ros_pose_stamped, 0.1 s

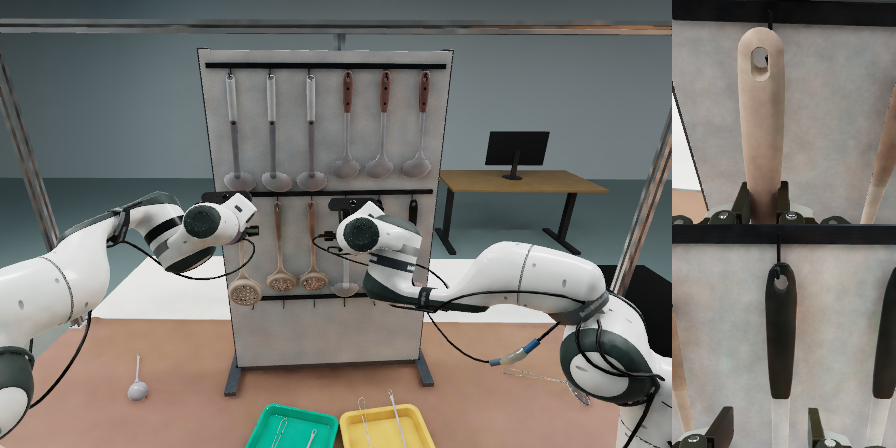R 595 -22 609, 91 6 -41, 6 -100 1, 51. L 598 290 611, 88 5 -47, 7 -100 2, 20. Camera -394 -2 1057, 92 1 -38, 2 -100 0
right_pose: {position: {x: 0.5954, y: -0.0223, z: 0.6088}, orientation: {x: -0.839, y: -0.029, z: -0.543, w: 0.015}}
right_gripper: {position: 0.0511}
left_pose: {position: {x: 0.5975, y: 0.2899, z: 0.6108}, orientation: {x: -0.856, y: -0.035, z: -0.516, w: 0.007}}
left_gripper: {position: 0.0199}

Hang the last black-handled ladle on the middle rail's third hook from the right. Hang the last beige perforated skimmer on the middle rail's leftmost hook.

right_pose: {position: {x: 0.5954, y: -0.0223, z: 0.6089}, orientation: {x: -0.839, y: -0.028, z: -0.543, w: 0.015}}
right_gripper: {position: 0.0514}
left_pose: {position: {x: 0.6111, y: 0.2901, z: 0.6079}, orientation: {x: -0.850, y: -0.032, z: -0.525, w: 0.019}}
left_gripper: {position: 0.0000}
